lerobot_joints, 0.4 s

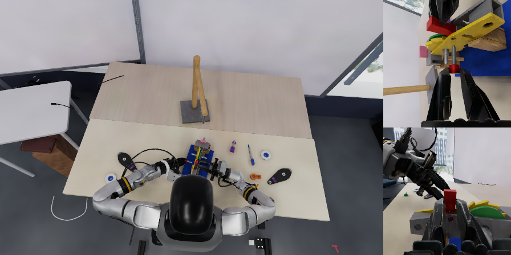R joints -29 -53 64 8 58 -48 39, 247 -23 117, 24 96 15, 96 -25 7, 13. L joints -23 72 -43 -32 11 -2 -13, 258 45 103, 50 -77 -39, -48 13 -87, 12. Camera -91 8 1041, 49 1 -87, 7 -100 2
{"right_j1.pos": -29.4, "right_j2.pos": -53.4, "right_j3.pos": 64.2, "right_j4.pos": 8.0, "right_j5.pos": 57.6, "right_j6.pos": -48.3, "right_j7.pos": 39.4, "right_grip.pos": 16, "left_j1.pos": -23.1, "left_j2.pos": 71.6, "left_j3.pos": -42.9, "left_j4.pos": -32.5, "left_j5.pos": 11.0, "left_j6.pos": -2.1, "left_j7.pos": -13.5, "left_grip.pos": 15}

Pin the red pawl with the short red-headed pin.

{"right_j1.pos": -29.2, "right_j2.pos": -52.7, "right_j3.pos": 64.1, "right_j4.pos": 9.2, "right_j5.pos": 56.6, "right_j6.pos": -49.2, "right_j7.pos": 39.4, "right_grip.pos": 0, "left_j1.pos": -23.1, "left_j2.pos": 71.6, "left_j3.pos": -42.9, "left_j4.pos": -32.5, "left_j5.pos": 11.0, "left_j6.pos": -2.1, "left_j7.pos": -13.5, "left_grip.pos": 0}
